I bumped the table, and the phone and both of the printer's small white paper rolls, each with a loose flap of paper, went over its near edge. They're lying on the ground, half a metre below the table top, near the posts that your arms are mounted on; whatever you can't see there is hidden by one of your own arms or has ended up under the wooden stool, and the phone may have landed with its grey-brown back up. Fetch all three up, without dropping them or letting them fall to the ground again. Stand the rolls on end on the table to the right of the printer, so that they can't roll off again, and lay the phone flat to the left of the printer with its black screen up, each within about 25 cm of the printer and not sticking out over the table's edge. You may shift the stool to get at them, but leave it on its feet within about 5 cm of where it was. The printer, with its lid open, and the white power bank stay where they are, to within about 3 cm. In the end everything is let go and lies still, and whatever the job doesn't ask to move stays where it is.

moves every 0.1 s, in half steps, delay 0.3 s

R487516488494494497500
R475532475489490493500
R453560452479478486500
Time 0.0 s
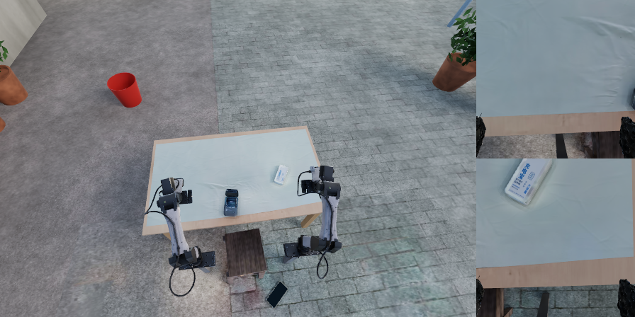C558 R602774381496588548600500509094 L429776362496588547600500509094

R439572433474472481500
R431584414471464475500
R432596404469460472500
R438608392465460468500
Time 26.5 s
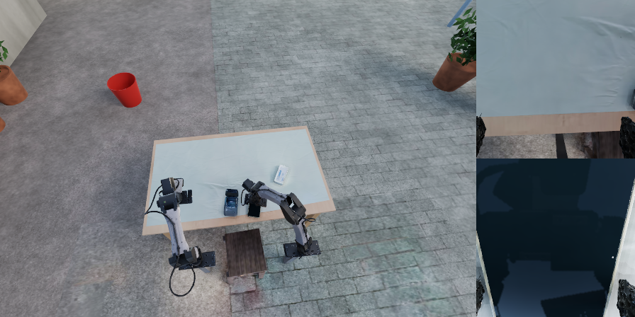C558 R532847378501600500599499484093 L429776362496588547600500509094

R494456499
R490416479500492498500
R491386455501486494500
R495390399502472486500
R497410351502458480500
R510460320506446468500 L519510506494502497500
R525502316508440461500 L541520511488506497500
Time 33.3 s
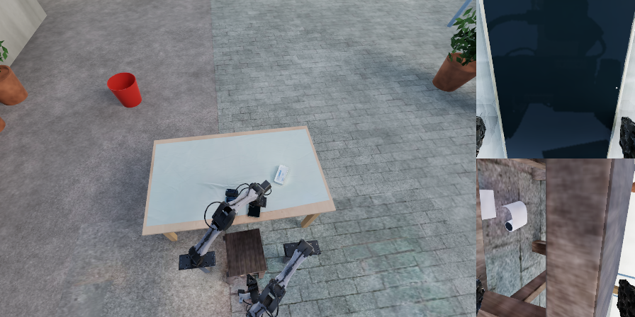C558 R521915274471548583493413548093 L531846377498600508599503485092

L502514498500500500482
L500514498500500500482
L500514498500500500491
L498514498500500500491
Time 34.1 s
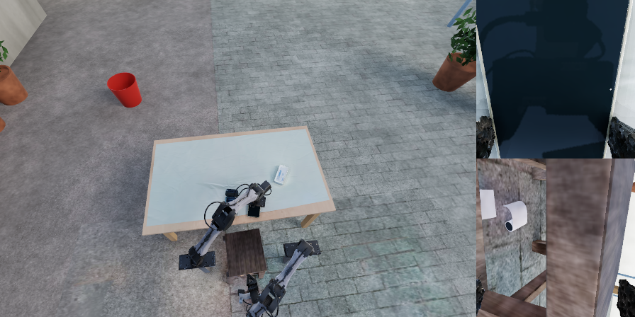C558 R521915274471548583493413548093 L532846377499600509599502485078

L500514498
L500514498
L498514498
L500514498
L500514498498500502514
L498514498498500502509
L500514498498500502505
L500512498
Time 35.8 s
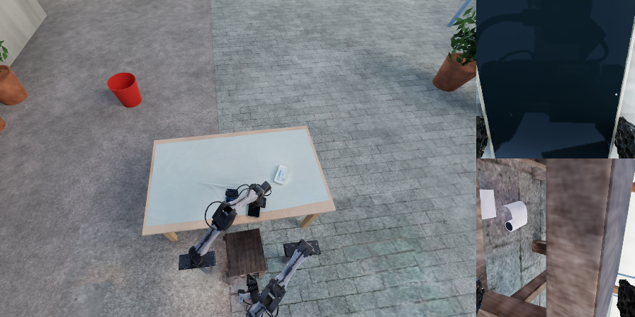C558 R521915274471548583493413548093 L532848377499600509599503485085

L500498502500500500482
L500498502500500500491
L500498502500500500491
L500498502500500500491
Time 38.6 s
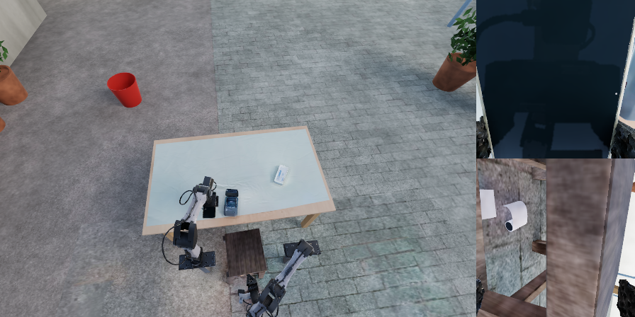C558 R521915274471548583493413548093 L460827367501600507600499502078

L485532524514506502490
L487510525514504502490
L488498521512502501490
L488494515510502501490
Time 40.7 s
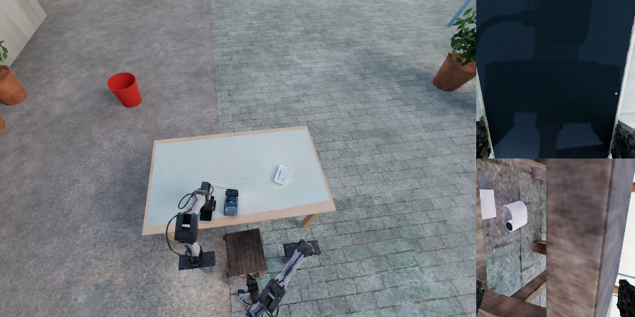C558 R521915274471548583493413548093 L455844369499600508600502494078

L500524500
L502524502
L502526502
L500530500
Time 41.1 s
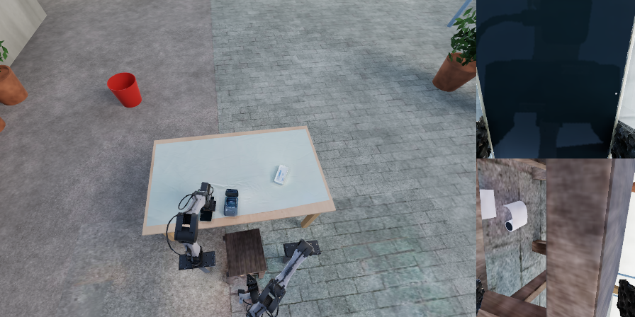C558 R521915274471548583493413548093 L455845369499600509600502495078

L500532498
L500530498
L500526498494500501490
L500524498494500501490
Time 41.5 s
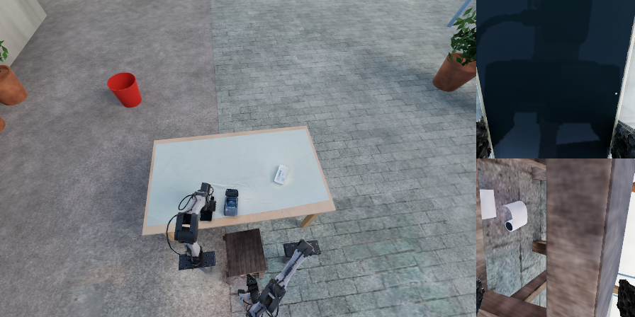C558 R521915274471548583493413548093 L455847369499599511600502495078

L500524498494500501490
L500524498494500501490
L500524498494500501490
L500500500500500500490
L500500500
L500498500
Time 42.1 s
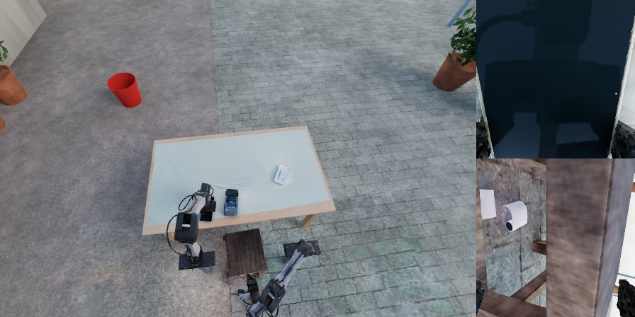C558 R521915274471548583493413548093 L455847369499599511600502495078

L502498498
L502496498
L502494496
L502492496
L502490496
L502490496
R498500516504498500500 L502490496500500500516
R496502532506498501500 L502490496500500500516
R494502550510498501500 L502490496500500500511
R486498557514498502500 L502492496
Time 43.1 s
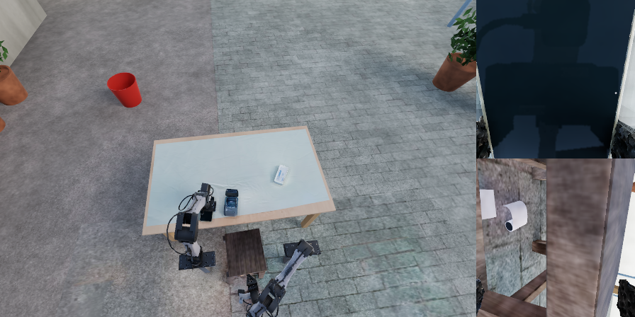C558 R521915274471548583494413548093 L455848369499599511600502495080

R478494548513494506500 L502480496
R477494542513492506500 L503468492
R484494532512490503500 L502444486
R485494523510492503500 L502426482
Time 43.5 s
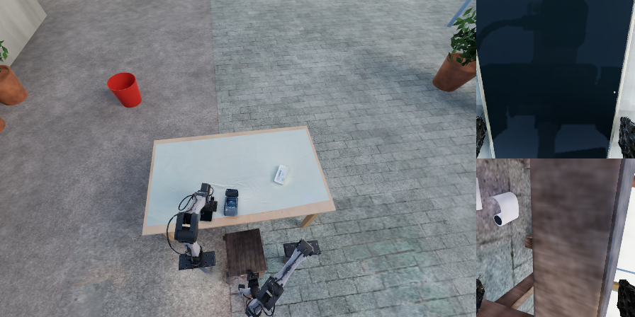C558 R522916282475545585494411545093 L455847369499599511600502495092

R488494513508492503500 L502402480
R487492505506492503500 L503392474
R490492503506492503500 L503406470492498501500
R492492503506492503500 L506422466490500501500
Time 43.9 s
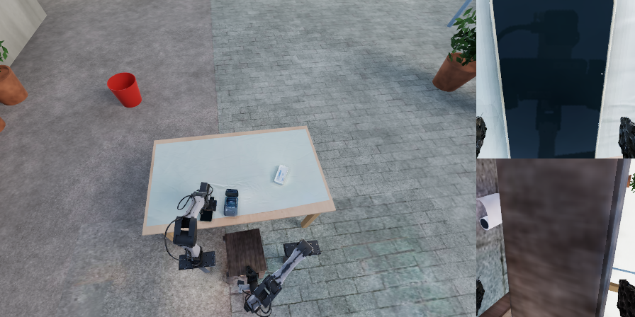C558 R520917287474542587494410542093 L454839369499599514600502495092

R492492503506494503460 L506452466488500501500
R492492501506494501460 L505470470488500501500
R492492499504494500460 L504482478490500499500
R493506491496498504460 L506488487494500499500
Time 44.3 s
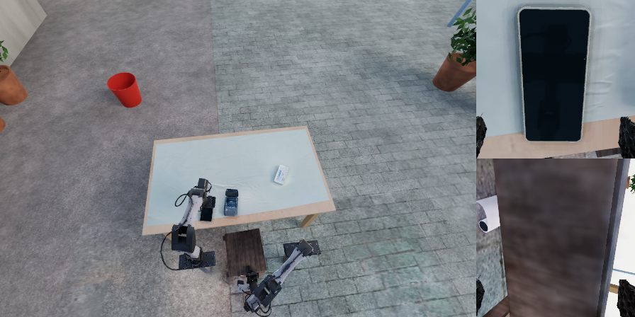C558 R520917287473541587494409542084 L454824368499599516600502495092

R493506491496498504460 L507490493
R493506491496498504460 L509490495
R493506491496498504490 L508490497
R493506491496498504490 L508490497
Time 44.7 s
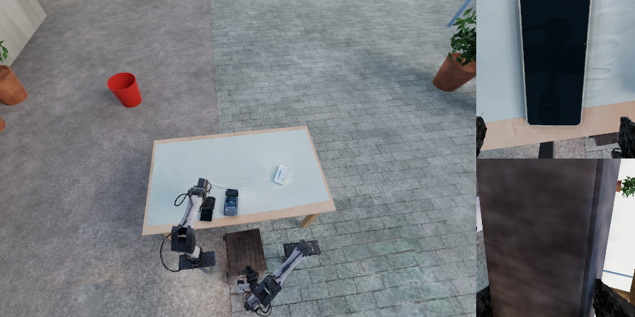C558 R520915288472538588493408538061 L454823365498599512600502495092

R493506491496498504490 L506490499
R493506491 L504494498
R493506493 L502496498
R493506491496498504490
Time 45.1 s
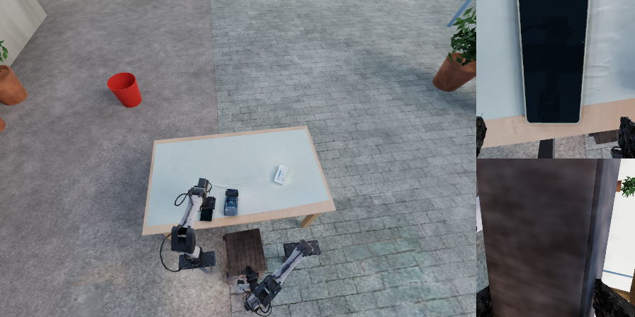C558 R520915288472538588493408538061 L454822365498599511600502495092

R493506491
R493506493
R493506491
R493506491
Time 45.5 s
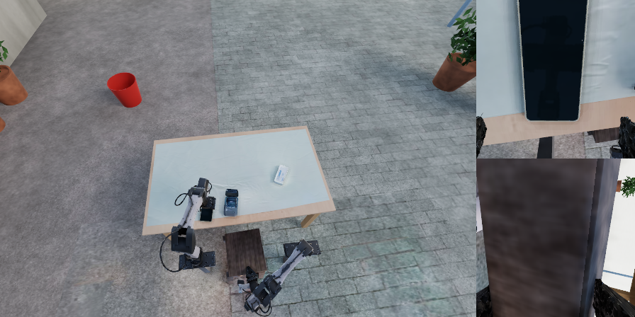C558 R520915288472538588493408538061 L455821364498599511600502495092

R492506497
R492506501496498504490
R490506515
R486506531
R484506551
R480506566
R476506584494506499490
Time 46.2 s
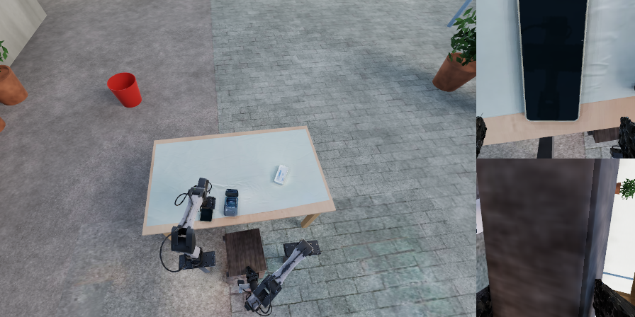C558 R520915289470538587493408538061 L455821364498599511600502495092

R476506590492508499490
R479506562492508499490
R477508560490506499490
R500500500500500500490
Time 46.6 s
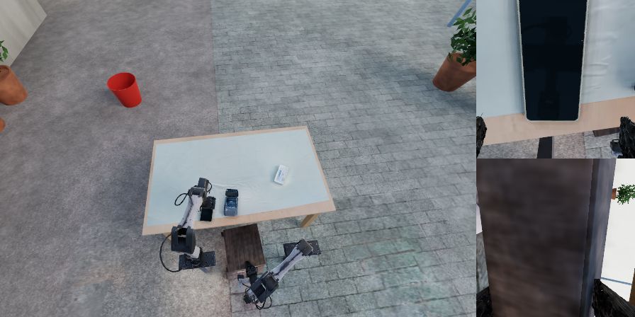C558 R518915299467536587494407536060 L455821364498599511600502495092

R500500500
R503500492
R502500496
R502500496
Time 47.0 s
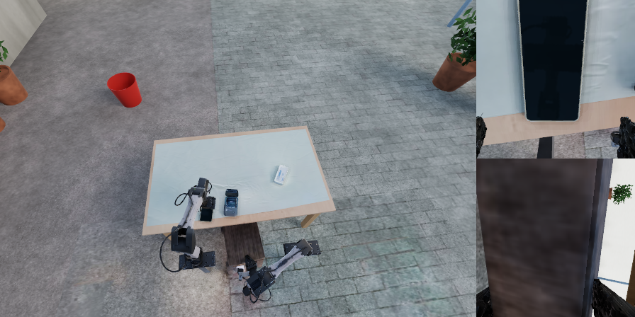C558 R518915306467534588493406534060 L455821364498599511600502495092

R502500504
R501500512
R500500514
R496500518
R495500524
R495500526496506496490
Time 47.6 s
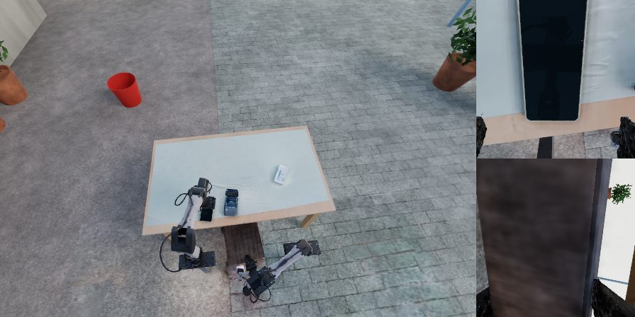C558 R518915306466533588494406533059 L455821364498599511600502495092

R493500529496508496490
R493500529494508495490
R495500530494508495490
R497502528492508495490
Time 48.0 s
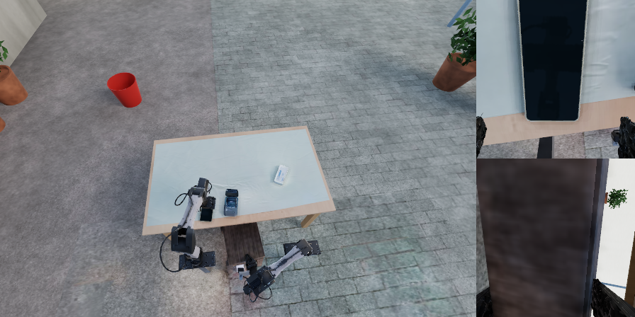C558 R518915308464532588494405532059 L455821364498599511600502495092

R497502528492508495490
R497502528492508495490
R497502524491508495490
R496502518491508495490
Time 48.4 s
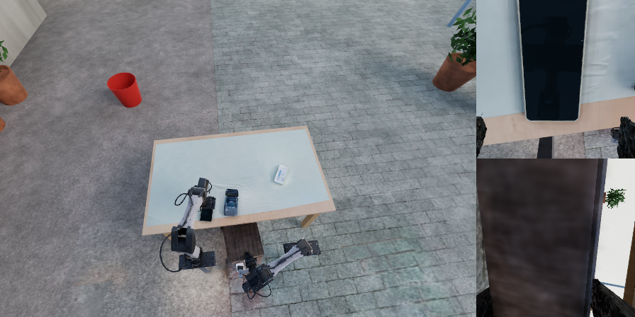C558 R517915311464530588494405531058 L455821364498599511600502495092

R499502512491508495490
R497502508491508495490
R499502508491508495490
R499502508491508495490
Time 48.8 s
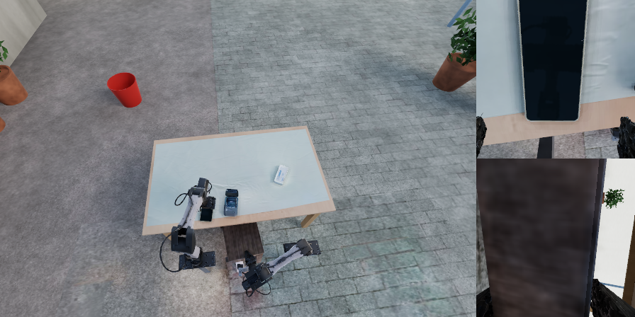C558 R517915314464530588494405530058 L455821364498599511600502495092

R499502508491508495490
R499502508491508495490
R499500508491508495490
R496500516491510495490
R495502524489510495490
R494502538489510495490
R493502547489510495490
R490502555487510494490
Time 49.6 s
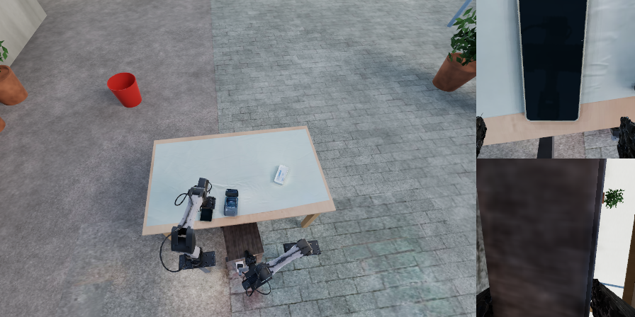C558 R517915314464530588494405530058 L455821364498599511600502495092

R488502557484508496490
R482502556482508496490
R476502554482506498490
R468502549480504500490
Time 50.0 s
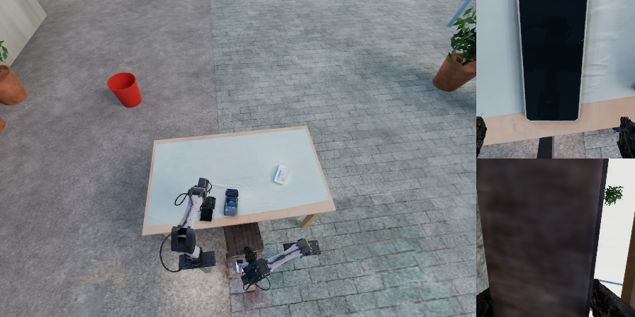C558 R517915321466529589494404529058 L455821364498599511600502495092

R465502546480502500490
R463504544480500500490
R461504544480498500490
R461506546478498500490
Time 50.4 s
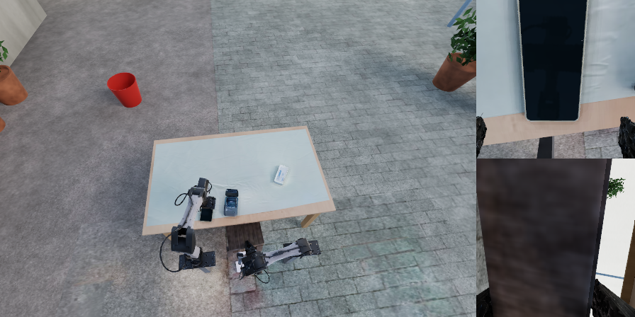C558 R518914331470529591494404529058 L455821364498599511600502495092

R463508546478496500490
R465510544478494500490
R465512538480492500490
R467514528480492500490
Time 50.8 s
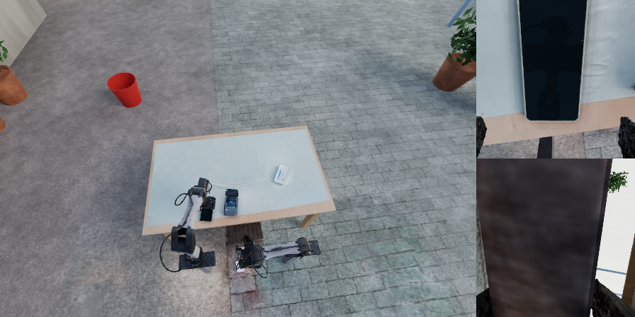C558 R517914340473530591495405530058 L455821364498599511600502495092

R471516523480490500490
R472518517480490500490
R474520515480490500490
R474520513480490500490
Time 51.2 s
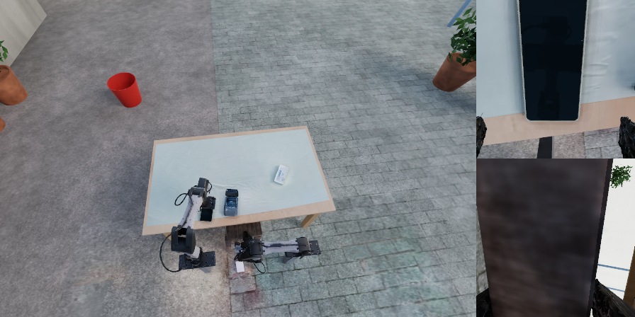C558 R515913347476532592496405531058 L455821364498599511600502495092

R477522509480488500490
R479522510480488498490
R479524512480490500490
R479524510480490500490
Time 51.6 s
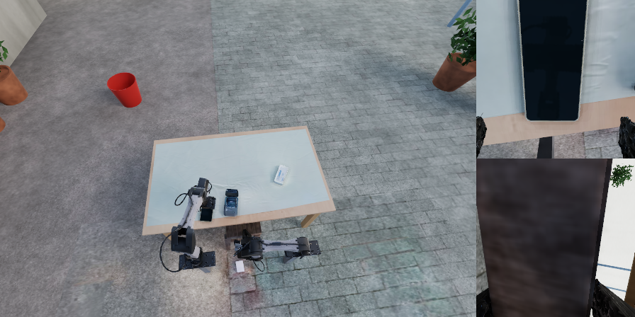C558 R514912350476532592496405532058 L455821364498599511600502495092

R481524506480490498490
R484526502480488498490
R486526498482488498490
R484526498482488498490
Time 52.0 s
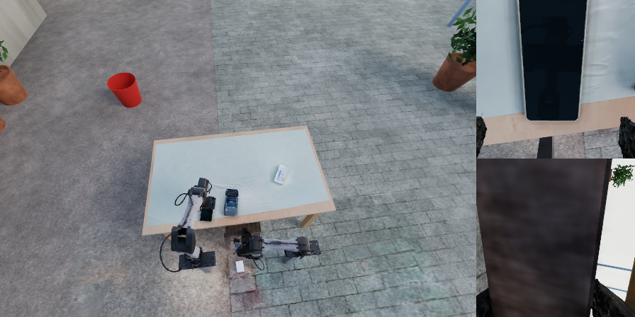C558 R514912352476533592496406533058 L455821364498599511600502495092

R484526496482488498490
R484526496482490498490
R486526496480490498490
R487526494482488498490
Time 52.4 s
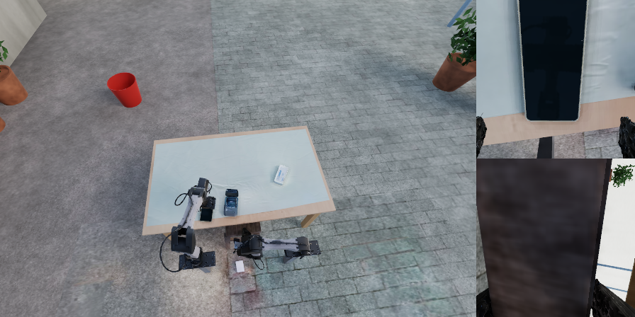C558 R514912352476533592496406533058 L455821364498599511600502495092

R487526494482490498490
R483524492482490500490
R485526488482490500490
R487524488482490498490
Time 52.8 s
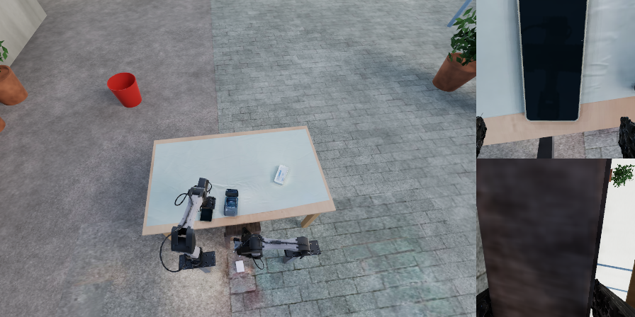C558 R514912353476533591496406533058 L455821364498599511600502495092

R487526488482490498490
R498524482490496499490
R509524475498504498490
R511524475
R513522477
R516518482496500500537
R512518483496498500537
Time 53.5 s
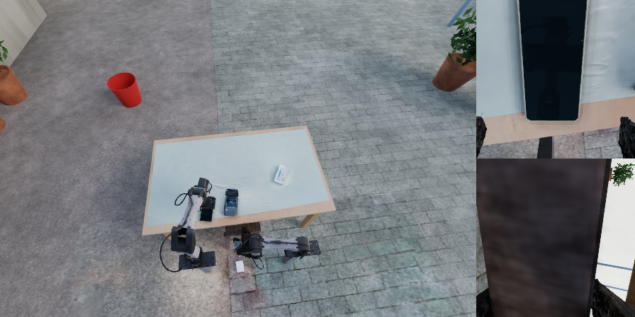C558 R513912353477533592496406533058 L455821364498599511600502495092

R512514485498500500530
R505498489503502506500
R501490494505502509500
R497488494505502509500
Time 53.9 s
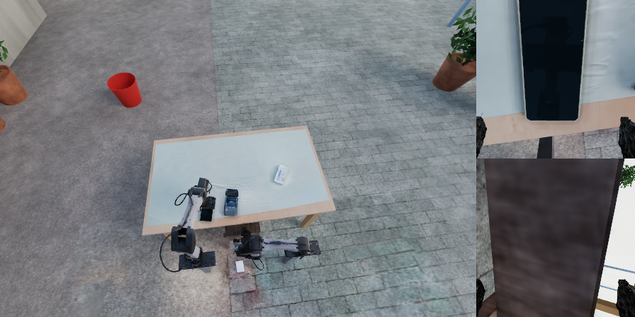C558 R514916351478537590492407536093 L455821364498599511600502495092

R496488496505502507500
R498488486505502507500
R503490476506502503500
R505492458
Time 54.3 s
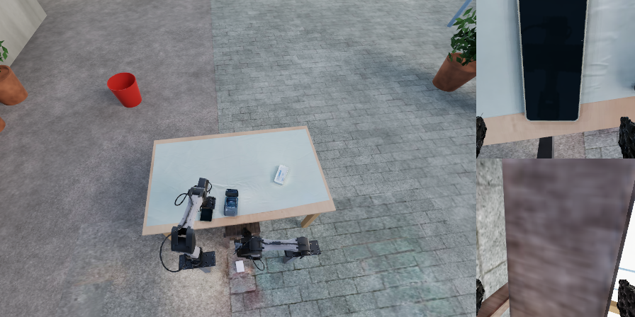C558 R515917350478537590493407537093 L455821364498599511600502495092

R508494449
R507496434501496490500
R500496426498488484500
R496500425491472469500
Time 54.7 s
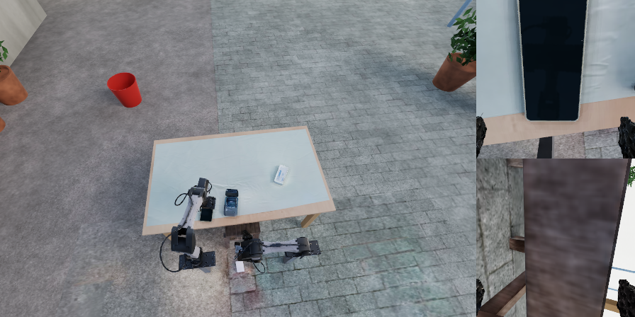C558 R515917346476536590495407536093 L455821364498599511600502495092

R488502424487458456500
R482510431480448445500
R475518433475440439500
R463530437471434438500
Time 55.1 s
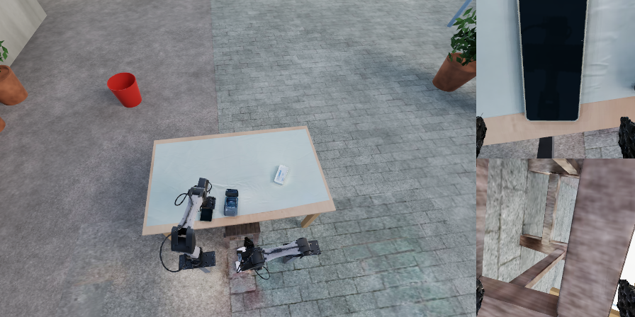C558 R519920333471540587481408535093 L455821364498599511600502495092

R455536437469430438500
R450542444469426440500
R451544452469424438500
R456546463467424438473
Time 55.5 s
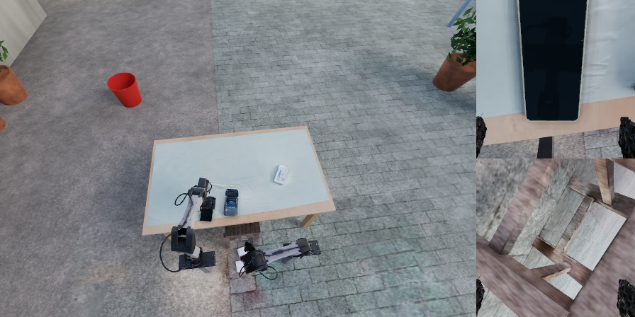C558 R523925326467558574444424534093 L455821364498599511600502495092

R458548465467422438473
R459552467467420438485
R463558468467418436500
R479564475467420434500
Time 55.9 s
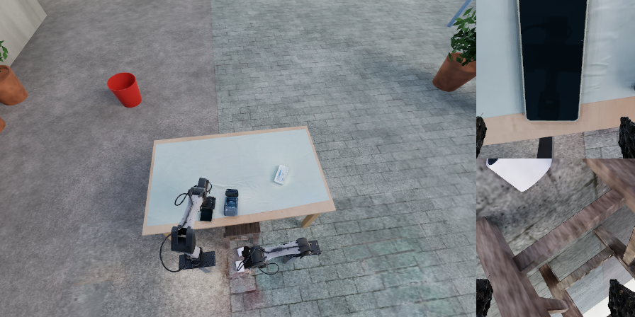C558 R523934322470578555415451522075 L455821364498599511600502495092

R500572480469422432500
R528576487473432435500
R550576487475442439500
R554562488479458453500
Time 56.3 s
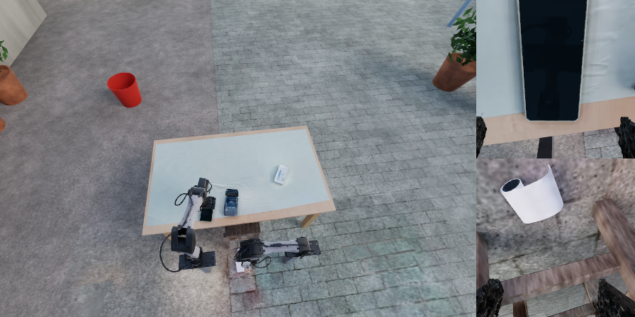C558 R513942321475590536403475497067 L455821364498599511600502495092

R546550489484470466500
R534530488486480478500
R521516488488486485500
R513506487487490488500
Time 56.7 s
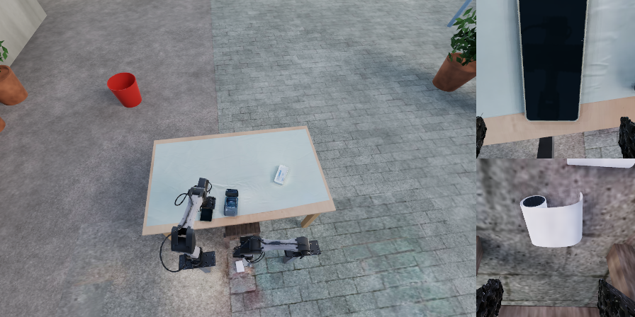C558 R515952322489596527403495477067 L455821364498599511600502495092

R509504489487492490500
R507504489489492491500
R507504491489492491500
R507504491491494493500
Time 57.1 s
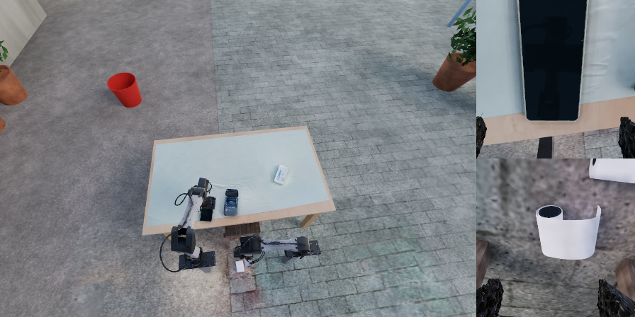C558 R518954321492596526404499474067 L455821364498599511600502495092

R507502493492496495500
R507502495496498496500
hold
hold
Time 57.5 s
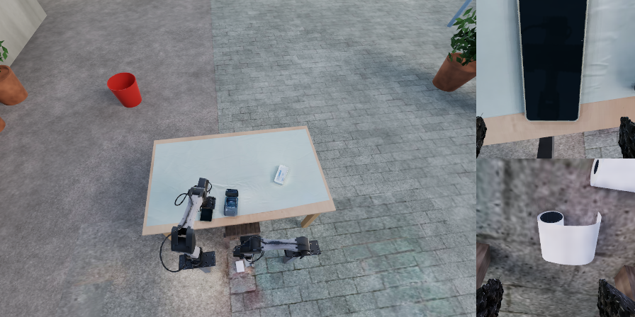C558 R518955321494597522404500472067 L455821364498599511600502495092

hold
hold
R498516504
R495534508500498502500
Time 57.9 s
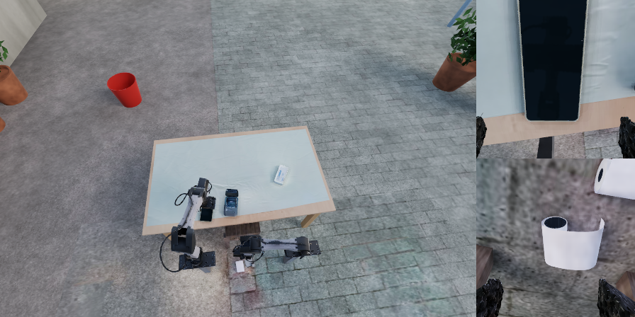C558 R519955320496598520404502470067 L455821364498599511600502495092

R497556512
R504568515502496500500
R508570515
R506568515502496498500
R502556514502496498491
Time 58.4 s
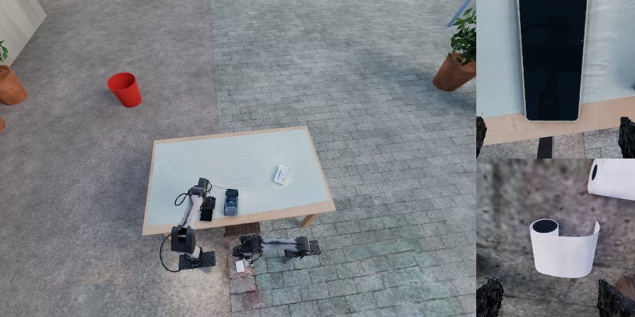C558 R517959321494598520405500470067 L455821364498599511600502495092

R500546514502496500491
R503532510
R503524508
R504516504
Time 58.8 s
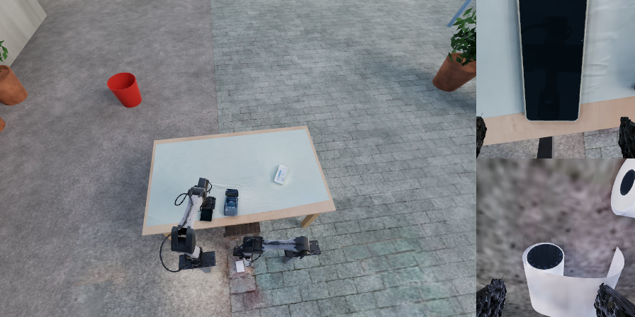C558 R517972323493598520405499468061 L455821364498599511600502495092

R502510504
R504506504
R504502504
R504502504
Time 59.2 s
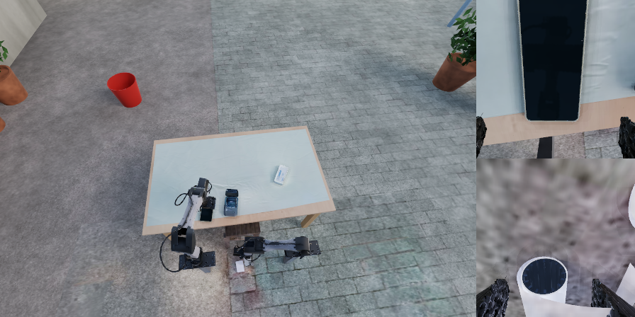C558 R517975323492598520406499467059 L455821364498599511600502495092

R504502504
R504502504
R504502504
R502502502
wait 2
R504502500
R506502501
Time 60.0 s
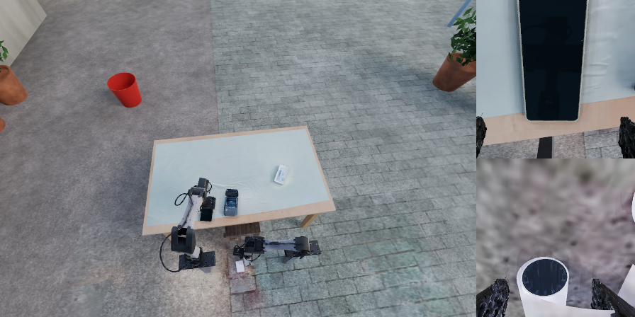C558 R516976324493598520406500467059 L455821364498599511600502495092

R506502501
R506502501
R506502499
R506502499
R506502501
R506502499
R506502499
R506502499
R506502499
R506502501
R504502500
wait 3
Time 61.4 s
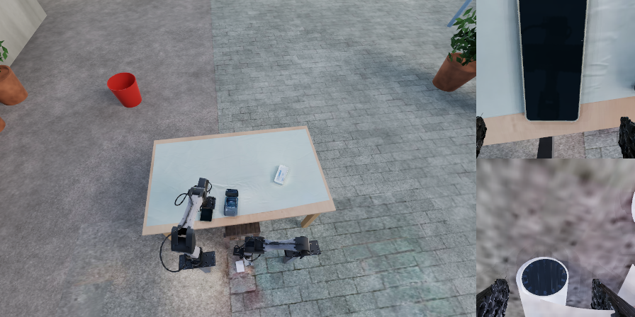C558 R517976324493598520406500467059 L455821364498599511600502495092

R502502500500500500495
R502502500500500500495
R502502500500500500490
R502502500500500500490
R502502500500500500490
R502502500500500500490
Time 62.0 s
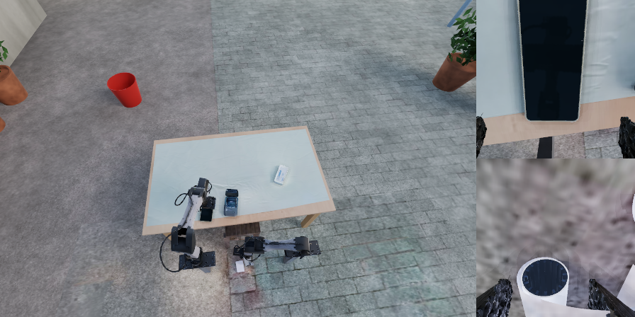C558 R517976324493598520406500467053 L455821364498599511600502495092

R502502500500500500490
R502502500500500500490
R502502500500500500490
R502502500500500500490
